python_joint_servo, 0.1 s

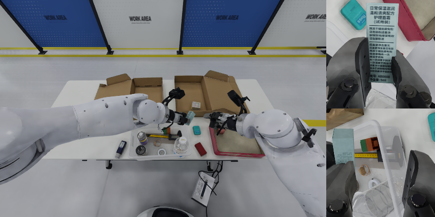R joints -65 -56 73 -107 -16 43 58, 502 -171 195, 57 46 -69, -18 -74 -64, 44. L joints -5 -73 29 -71 -42 -7 -20, 509 -78 171, 22 -74 -64, -56 -63 53, 18. Camera 214 24 682, 58 2 -82, 1 -100 -1
right.servo_j([-1.128, -0.986, 1.277, -1.862, -0.282, 0.755, 1.009])
right.gripper.move(0.044)
left.servo_j([-0.095, -1.281, 0.503, -1.246, -0.732, -0.123, -0.342])
left.gripper.move(0.018)

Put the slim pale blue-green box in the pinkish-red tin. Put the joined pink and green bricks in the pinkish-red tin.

right.servo_j([-1.191, -1.080, 1.321, -1.890, -0.258, 0.751, 0.920])
right.gripper.move(0.045)
left.gripper.move(0.014)
